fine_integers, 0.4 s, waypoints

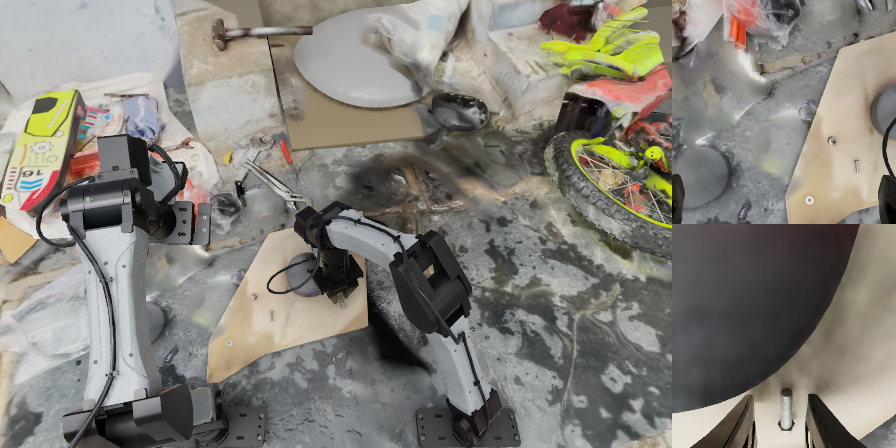R 272 4 26, -18 -8 -98, 43 -90 0, 27. L 271 292 304, 48 0 -88, 0 -100 0, 98. Camera -133 35 907, 57 -2 -82, 0 -100 3
27213,436,2592,30081,6850,-3084,2653,27100,29245,30393,-30428,-13,-7689,9820

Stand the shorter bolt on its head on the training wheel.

26726,-44,1649,29909,6822,-3318,2650,27102,29245,30398,-30427,-13,-7692,9820
